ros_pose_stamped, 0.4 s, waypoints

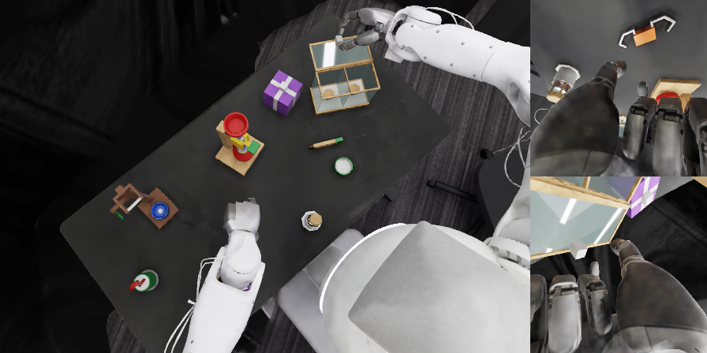R 587 -453 178, 34 47 -82, -67 73 14, 37, tips -47 -73 200, -45 -119 199, -22 -77 98, -3 -78 93, 16 -85 82. L 411 93 97, 13 -1 -99, 86 -49 12, 34, tips -50 71 198, -50 112 197, -28 75 100, -8 77 94, 9 86 86. Camera 335 103 996, 14 -13 -98, -69 -72 0
right_pose: {position: {x: 0.5875, y: -0.4535, z: 0.1776}, orientation: {x: -0.329, y: 0.894, z: 0.170, w: 0.251}}
right_gripper: {position: 0.0372}
right_thumb: {thumb_x: -0.0474, thumb_y: -0.0733, thumb_z: 0.1997}
right_index: {index_x: -0.0454, index_y: -0.1190, index_z: 0.1991}
right_middle: {middle_x: -0.0223, middle_y: -0.0769, middle_z: 0.0985}
right_ring: {ring_x: -0.0027, ring_y: -0.0780, ring_z: 0.0932}
right_little: {little_x: 0.0160, little_y: -0.0849, little_z: 0.0824}
left_pose: {position: {x: 0.4110, y: 0.0934, z: 0.0969}, orientation: {x: 0.861, y: 0.505, z: 0.054, w: 0.038}}
left_gripper: {position: 0.0342}
left_thumb: {thumb_x: -0.0497, thumb_y: 0.0706, thumb_z: 0.1979}
left_index: {index_x: -0.0497, index_y: 0.1123, index_z: 0.1967}
left_middle: {middle_x: -0.0276, middle_y: 0.0747, middle_z: 0.0996}
left_ring: {ring_x: -0.0077, ring_y: 0.0766, ring_z: 0.0940}
left_little: {little_x: 0.0094, little_y: 0.0859, little_z: 0.0860}

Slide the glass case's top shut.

right_pose: {position: {x: 0.5964, y: -0.4912, z: 0.1734}, orientation: {x: -0.392, y: 0.883, z: 0.107, w: 0.235}}
right_gripper: {position: 0.0392}
right_index: {index_x: -0.0454, index_y: -0.1189, index_z: 0.1990}
right_ring: {ring_x: -0.0027, ring_y: -0.0781, ring_z: 0.0931}
left_pose: {position: {x: 0.4111, y: 0.0937, z: 0.0967}, orientation: {x: 0.861, y: 0.505, z: 0.054, w: 0.037}}
left_gripper: {position: 0.0361}
left_thumb: {thumb_x: -0.0494, thumb_y: 0.0711, thumb_z: 0.1977}
left_index: {index_x: -0.0494, index_y: 0.1115, index_z: 0.1965}
left_ring: {ring_x: -0.0077, ring_y: 0.0765, ring_z: 0.0941}
